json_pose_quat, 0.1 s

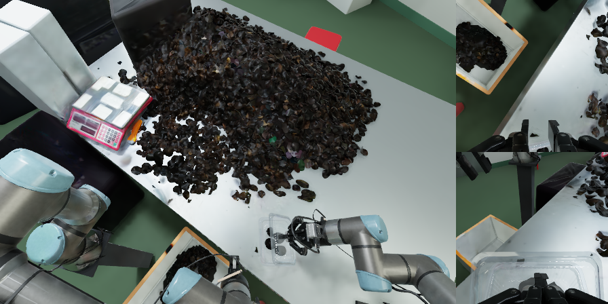R 211 -181 114, -16 69 -71, 98 21 -1, 1. L 70 -30 181, 37 8 -93, 90 20 38, 27. Camera 58 -15 1018, 44 10 -89, 23 -97 0
{"right": {"position": [0.211, -0.181, 0.114], "rotation": [0.301, -0.583, -0.717, -0.236], "gripper": 0.001}, "left": {"position": [0.070, -0.030, 0.181], "rotation": [0.120, 0.613, 0.766, 0.151], "gripper": 0.027}}

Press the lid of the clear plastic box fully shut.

{"right": {"position": [0.206, -0.153, 0.097], "rotation": [0.158, -0.617, -0.761, -0.125], "gripper": 0.000}, "left": {"position": [0.067, -0.018, 0.187], "rotation": [0.120, 0.613, 0.766, 0.150], "gripper": 0.026}}
